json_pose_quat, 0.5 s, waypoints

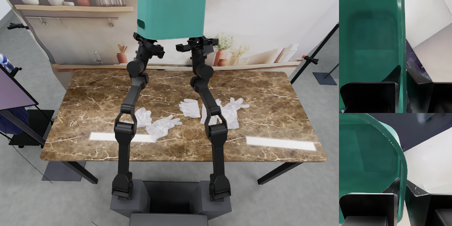R 549 -92 556, 49 13 86, 46 -88 -12, 2. L 545 91 563, 46 -33 82, 83 49 -26, 3. Camera -174 15 984, 56 0 -83, 1 -100 1
{"right": {"position": [0.549, -0.092, 0.556], "rotation": [0.243, -0.263, -0.004, -0.934], "gripper": 0.002}, "left": {"position": [0.545, 0.091, 0.563], "rotation": [0.811, 0.021, 0.296, -0.505], "gripper": 0.003}}

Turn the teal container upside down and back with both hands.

{"right": {"position": [0.583, -0.093, 0.508], "rotation": [0.239, -0.496, 0.070, -0.831], "gripper": 0.000}, "left": {"position": [0.583, 0.087, 0.520], "rotation": [0.702, -0.101, 0.505, -0.492], "gripper": 0.000}}
